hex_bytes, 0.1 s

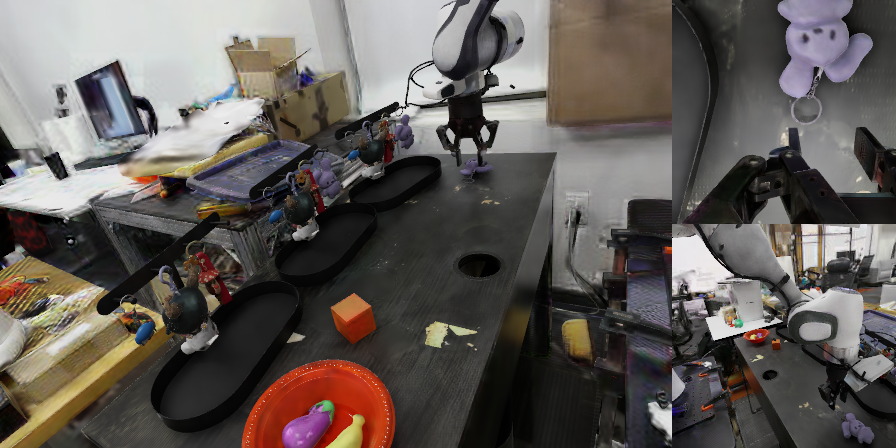R 242 388 920, 1 100 0, 88 -1 -47, 45. Camera 449, -11 46 88, 97 22 0

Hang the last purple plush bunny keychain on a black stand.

8067FF8038018097FF7C3
